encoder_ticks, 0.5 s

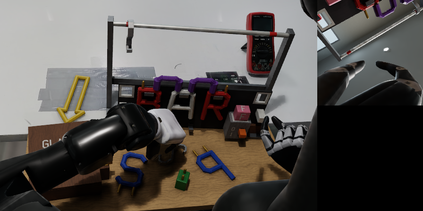R joints -4 -24 7 -17 -134 9 -52, 366 -144 193, 95 23 21, -29 88 38, 16, tips -6 92 167, -6 134 176, -16 96 119, -34 97 119, -51 98 109. L joints -52 32 -53 -14 52 -1 -50, 412 48 33, 15 9 -98, 53 -85 0, 23, tips -14 95 169, -15 144 176, 1 103 122, 22 107 121, 38 110 118. Camera -115 202 719, 70 -17 -70, -14 -98 10
2003,1776,2125,1855,519,2145,1453,16,-6,92,167,-6,134,176,-16,96,119,-34,97,119,-51,98,109,1451,2408,1447,1890,2635,2033,1482,23,-14,95,169,-15,144,176,1,103,122,22,107,121,38,110,118

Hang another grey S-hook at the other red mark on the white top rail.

2003,1776,2125,1855,519,2145,1453,20,-6,92,167,-6,134,176,-16,96,119,-34,97,119,-51,98,109,1477,2406,1433,1919,2660,2014,1526,12,-13,98,169,-14,140,175,1,103,122,22,107,121,38,110,118
